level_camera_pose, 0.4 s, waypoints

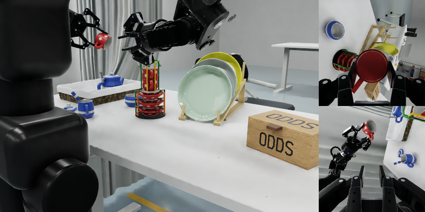R -96 51 874, -66 15 74, 25 97 3, 31. L -200 53 1094, 83 51 25, 49 -86 14, 52. Camera 304, 0 26 97, 100 0 0
R476513469434515574525597503031 L450513523583551525549414514052

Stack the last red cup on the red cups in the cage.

R476513469434515574525597503032 L463514500595517528505408539011
